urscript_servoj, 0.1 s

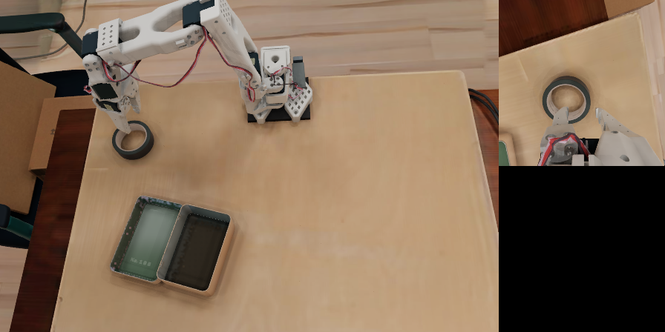R joints 84 15 -3 76 68, 226 31 46, 1 -1 -100, -31 -95 0, 30. Camera -34 407 637, 11 -43 -89, -99 -1 -12
servoj([1.4637, 0.2703, -0.0559, 1.3344, 1.1916])
rq_move(188)

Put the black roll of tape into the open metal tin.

servoj([1.4658, 0.2793, -0.0527, 1.3211, 1.1939])
rq_move(191)
